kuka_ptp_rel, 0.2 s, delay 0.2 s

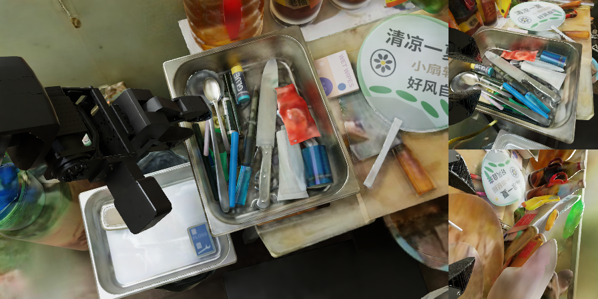R joints 23 -24 -71 -152 3 75 96, 267 -438 278, 75 32 -58, 39 -92 -2, 92. L joints 33 107 14 -99 -22 -49 -12, 390 272 150, 16 -60 -78, -24 74 -62, 38. Camera 167 290 757, 27 -8 -96, -24 -97 1

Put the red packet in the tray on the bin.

L: PTP_REL {A1 5.67, A2 5.64, A3 3.81, A4 1.71, A5 -1.67, A6 1.19, A7 4.48}
L: GRIP(38.1)
